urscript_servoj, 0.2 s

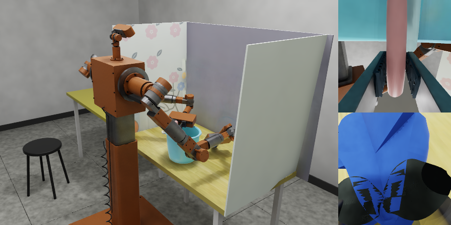R joints 130 -82 -98 -56 51 77 -68, 578 -147 18, 26 63 -73, 92 -38 0, 28. L joints -131 -110 139 -45 -100 97 -89, 285 -132 204, -81 -56 -15, 57 -82 -5, 23. Camera -718 -1442 905, 55 76 -34, 81 -59 0
servoj([2.2671, -1.4348, -1.7137, -0.9698, 0.8870, 1.3409, -1.1927]) # right
rq_move(173) # right
servoj([-2.2892, -1.9283, 2.4238, -0.7857, -1.7454, 1.6846, -1.5458]) # left
rq_move(189) # left

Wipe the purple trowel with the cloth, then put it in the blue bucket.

servoj([2.2652, -1.4348, -1.7139, -0.9725, 0.8853, 1.3420, -1.1910]) # right
rq_move(56) # right
servoj([-2.2892, -1.9291, 2.4238, -0.7852, -1.7452, 1.6847, -1.5444]) # left
rq_move(73) # left
